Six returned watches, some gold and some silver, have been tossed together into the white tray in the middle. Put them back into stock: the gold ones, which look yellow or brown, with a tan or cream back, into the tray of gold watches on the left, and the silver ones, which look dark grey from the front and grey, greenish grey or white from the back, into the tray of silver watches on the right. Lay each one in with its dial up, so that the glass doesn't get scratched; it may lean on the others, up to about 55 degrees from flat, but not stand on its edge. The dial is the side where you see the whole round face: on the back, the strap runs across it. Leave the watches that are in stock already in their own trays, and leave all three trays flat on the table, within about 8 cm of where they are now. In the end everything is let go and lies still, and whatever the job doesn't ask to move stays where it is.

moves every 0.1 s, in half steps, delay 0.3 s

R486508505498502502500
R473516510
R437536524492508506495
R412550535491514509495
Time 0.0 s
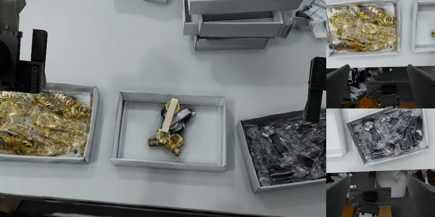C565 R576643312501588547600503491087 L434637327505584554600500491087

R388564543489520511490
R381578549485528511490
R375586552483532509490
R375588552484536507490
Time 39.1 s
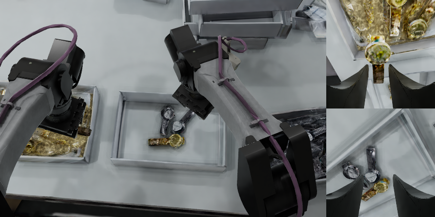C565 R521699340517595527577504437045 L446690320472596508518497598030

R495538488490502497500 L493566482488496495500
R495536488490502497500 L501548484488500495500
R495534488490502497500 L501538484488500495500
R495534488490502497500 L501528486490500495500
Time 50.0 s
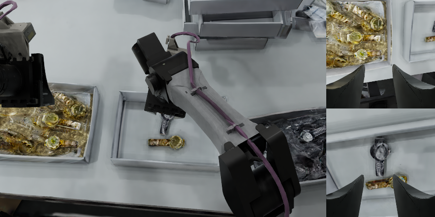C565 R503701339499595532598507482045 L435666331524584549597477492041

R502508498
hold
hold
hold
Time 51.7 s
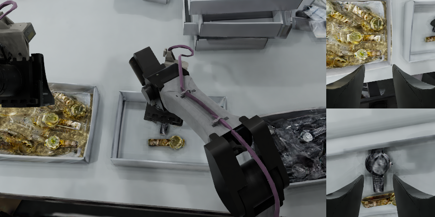C565 R503713338504595530598502481045 L435666331524584549597477492041

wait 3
R502502498500500500495
R500500498500500502495
R500500498500500500490
R502498498500500500490
R502498500500500500490
R502498500500500500490
R502496500500500500490
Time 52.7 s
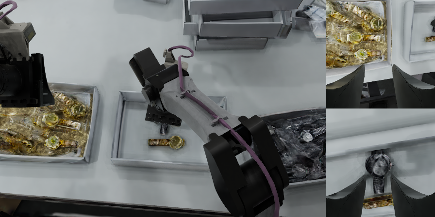C565 R503714338503595530598503481036 L435666331524584549597477492041

R500492502500500500490
R498476504500500500495
R496460508500498500495
R505426514500490498495
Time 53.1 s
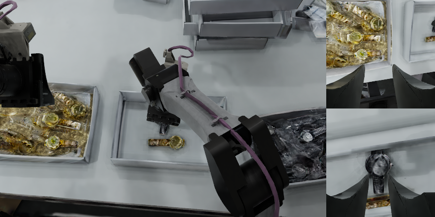C565 R503714338503595530598503481029 L435666331524584549597477492041

R509396523502484498505
R543384519496466496500 L516506497500510502500
R575384511492454494500 L532512496498518504500
R614398503488440495500 L572526490499544512500
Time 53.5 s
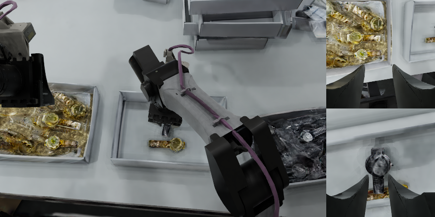C565 R505709335506597525598498482029 L435666331524584549597477492041

R632402498488432499500 L607540481497566518500
R642416491488424503500 L635560472495588522500
R649434481486420505500 L642576465492596527500
R654458471482416507500 L644584465494604530500
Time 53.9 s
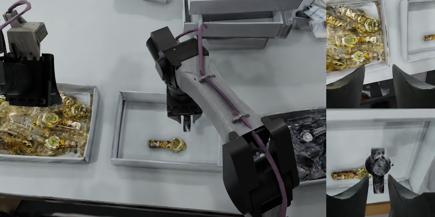C565 R519698334510599513599490502029 L442666332528584547596479480041

R654474465481414509500 L642584465496606530500
R652488467483418513500 L638584464500608530500
R648494469487420515500 L636582468504608528500
R635514474493438516500 L627578478509602521500
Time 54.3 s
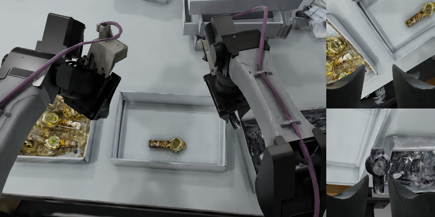C565 R545691331506600505594493534029 L468674330538588528575489435041

R623530477497452516500 L617578485511594515500
R587544487503472514500 L583578489509572511500
R560552494507486510500 L560580490506554508500
R526544500506492508500 L530560494504534504500
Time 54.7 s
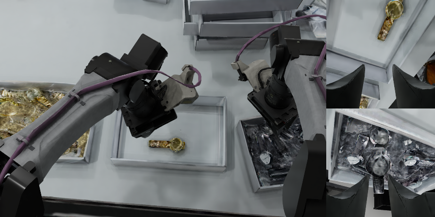C565 R572695324501600494581502559029 L493689325535593507531495405041

R504534502502494508500 L509552485500520504500
R496520504502494508500 L495538478496514506500
R496514506502496508500 L492532474494510506500
R496508504502498508500 L492526474494510506500
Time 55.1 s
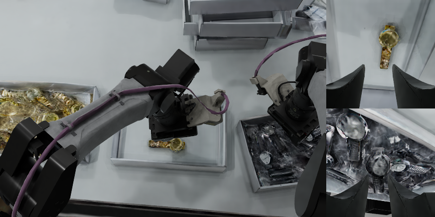C565 R582704322500600495577503564029 L504699327535594503508500400041

R496506506502498508500 L492526474494508506500
R496504506502498508500 L492524474494508506500
R498504506502498508500 L492524474494508506500
R498502506502498506500 L495518480494506504500
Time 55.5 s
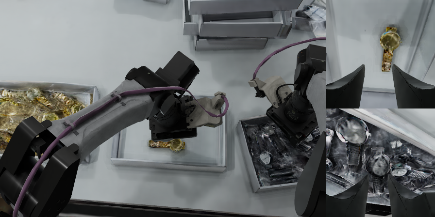C565 R582705322499600495576504565029 L504700327535594503506501400041

R498502506502500506500 L497510488496504504500
R498502506 L500506494
R498500506 L500502494
R498498504
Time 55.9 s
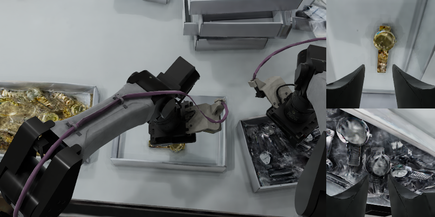C565 R582706322498600495576505565029 L504702325533594500503499400041

R500496504
R502496504
R502496504
R502496504
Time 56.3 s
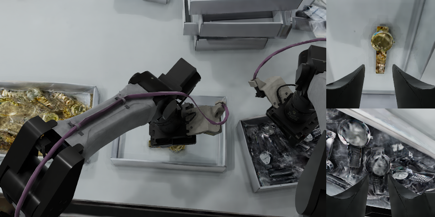C565 R581706322496600495576506565029 L504703324532595499502498400041

R502496504502500500514 L502506500500502500500
R502496504502500500511 L502512498500504498500
R502494504502500500507 L504526496500506498500
R500494506 L504536494500508498500
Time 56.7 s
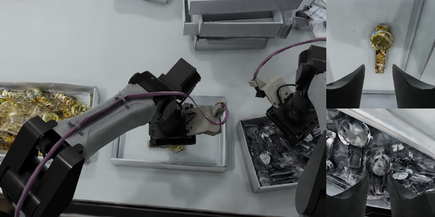C565 R582706322496600495576506565031 L504703324532595499502498400041

R501480510 L504540494500508500500
R503468512 L504538494
R503446512 L504526496
R502434508 L502518498
